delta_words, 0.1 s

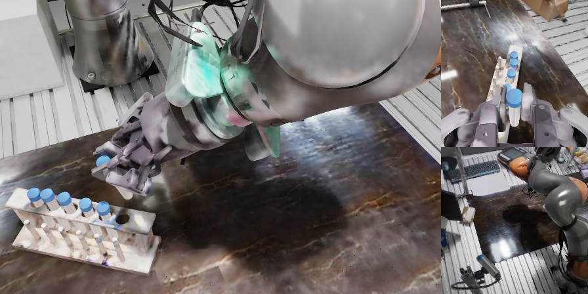R -149 398 324, -75 65 12, 5 -13 99, 18. Camera 607, 0 75 66, 100 0 0

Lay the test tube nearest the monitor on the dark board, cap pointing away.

R right 1 tipaway 0 close 18
